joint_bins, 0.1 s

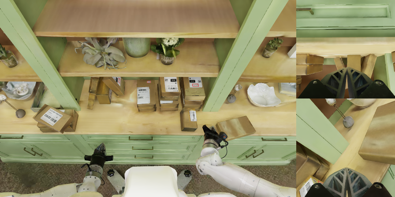R joints 88 12 -132 -130 100 -48 -56, 433 -357 91, 81 -35 -48, -59 -59 -55, 0. L joints 62 -2 11 -135 131 30 -59, 347 266 72, 91 -2 -40, 2 100 1, 0. Camera -3 3 1085, 54 0 -84, -1 -100 -1

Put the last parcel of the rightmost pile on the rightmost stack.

120 141 127 130 102 113 116 0 128 128 128 128 128 128 128 0
